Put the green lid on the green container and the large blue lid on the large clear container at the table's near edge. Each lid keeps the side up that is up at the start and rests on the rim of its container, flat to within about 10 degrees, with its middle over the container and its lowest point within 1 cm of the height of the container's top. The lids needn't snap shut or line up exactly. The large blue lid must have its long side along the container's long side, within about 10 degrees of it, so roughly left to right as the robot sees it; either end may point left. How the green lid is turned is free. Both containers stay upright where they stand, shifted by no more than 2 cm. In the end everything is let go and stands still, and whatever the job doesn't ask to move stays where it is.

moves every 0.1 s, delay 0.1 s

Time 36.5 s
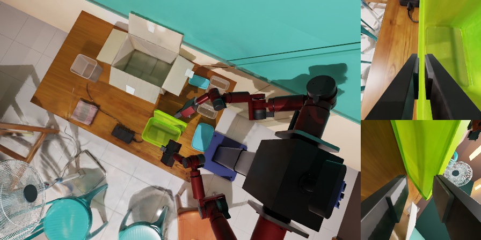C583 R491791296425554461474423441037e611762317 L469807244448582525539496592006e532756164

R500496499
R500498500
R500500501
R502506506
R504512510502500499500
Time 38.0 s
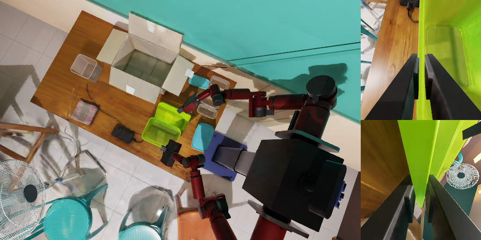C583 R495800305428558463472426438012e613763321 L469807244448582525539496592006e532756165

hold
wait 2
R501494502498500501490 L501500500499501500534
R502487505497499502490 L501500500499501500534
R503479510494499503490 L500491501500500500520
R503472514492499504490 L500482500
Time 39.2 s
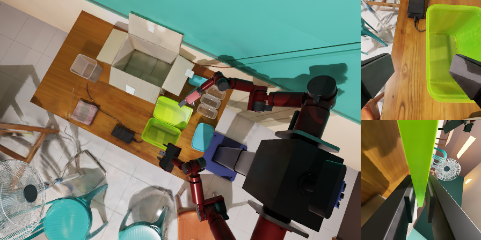C583 R496779310424540449483412457012e613762326 L469793235449582525540497592078e530757159

R485499470494500502490 L494496460
R483504463495500502490 L495498468
R483507462496499502490 L496499476
R483507461496499501490 L498499487
R482506462495500501490 L499500497
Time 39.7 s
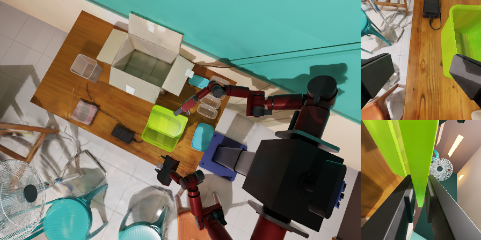C583 R488781293423532445486407465011e609760318 L466791220449582525540497592078e529762148

R483506463495500502490
R484506464496499502490
R488510473497499501490
R491514481
R496515490
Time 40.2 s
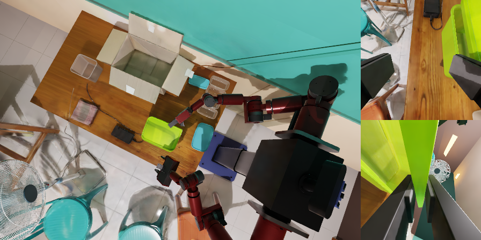C583 R480787277422527443489405471011e603756311 L466792220449582525540497592078e529762148

R499512496499500500490
R500510500505500498514
R500508501513500495511
R501507501515501494510
R501507500515500494505
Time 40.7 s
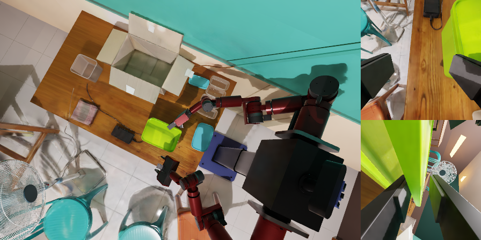C583 R480792277423539449482411458026e601754309 L466792220449582525540497592078e529762148

R501507500515499494509
R500504501514500495508
R501504502509500497500
R502504502504499498500
R501502502
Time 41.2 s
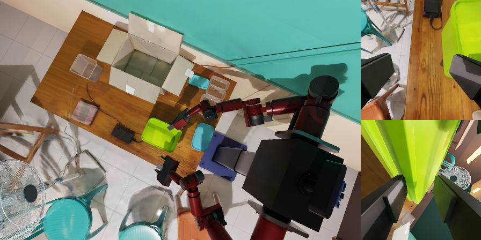C583 R481796278428555458476423440036e600753308 L466792220449582525540497592078e529762148

hold
hold
hold
R501501505
R503501509500501501500
R505499513
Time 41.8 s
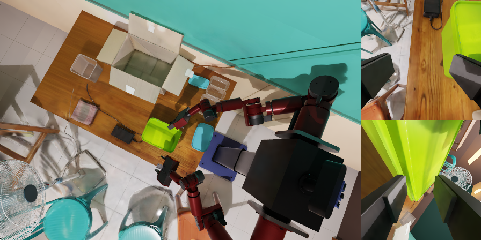C583 R481796280427555458476423440036e601753309 L466792220449582525540497592078e529762148

R507499515
R509496514500500500540
R511493512500500500540
R515490514499501500525
R518488516500501500505
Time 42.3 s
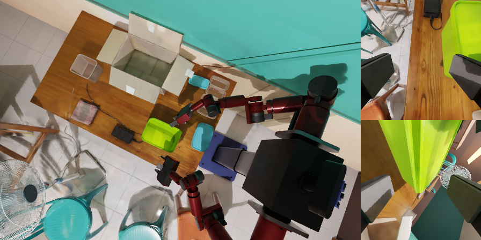C583 R487792287427554458476423441077e606758313 L466792220449582525540497592078e529762148

R514491513
R510494509
R505497505
R501500502
hold
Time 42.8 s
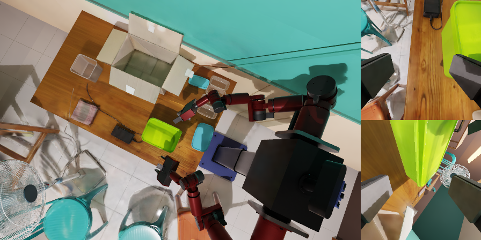C583 R491789291427555459476423441077e610761315 L466792220449582525540497592078e529762148

hold
hold
hold
hold
hold
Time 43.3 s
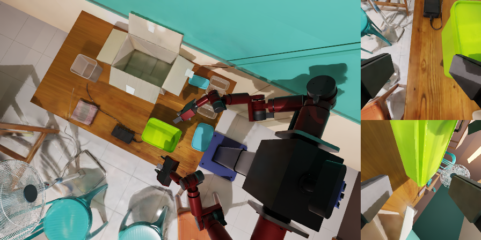C583 R491789291427555459476423441077e610761315 L466792220449582525540497592078e529762148

hold
hold
hold
hold
hold
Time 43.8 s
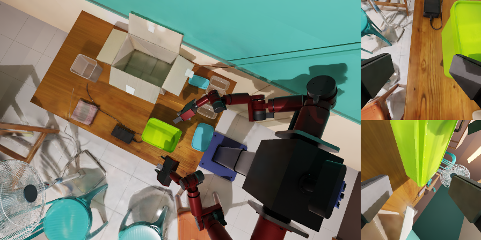C583 R491789291427555459476423441077e610761315 L466792220449582525540497592078e529762148

hold
hold
hold
hold
hold
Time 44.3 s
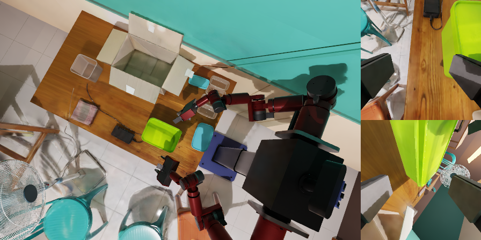C583 R491789291427555459476423441077e610761315 L466792220449582525540497592078e529762148

done
